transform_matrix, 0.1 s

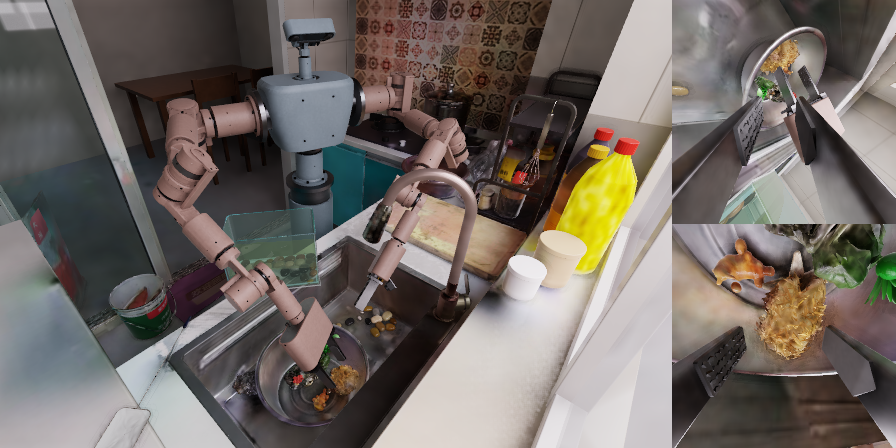R 641 -225 -102, 39 35 -85, -70 72 -3, 75. L 561 -105 3, 26 -72 -65, 66 -36 66, 30. Camera 1101 -463 706, -73 38 -56, 46 89 0
right matrix: -0.603 -0.696 0.390 0.641 -0.604 0.718 0.346 -0.225 -0.521 -0.027 -0.853 -0.102; gripper: 0.075
left matrix: 0.704 0.662 0.255 0.561 0.598 -0.360 -0.716 -0.105 -0.382 0.657 -0.650 0.003; gripper: 0.030

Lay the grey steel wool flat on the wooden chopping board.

right matrix: -0.602 -0.696 0.391 0.641 -0.605 0.717 0.346 -0.225 -0.521 -0.028 -0.853 -0.102; gripper: 0.076
left matrix: 0.705 0.662 0.255 0.561 0.598 -0.360 -0.716 -0.106 -0.382 0.657 -0.650 0.003; gripper: 0.029
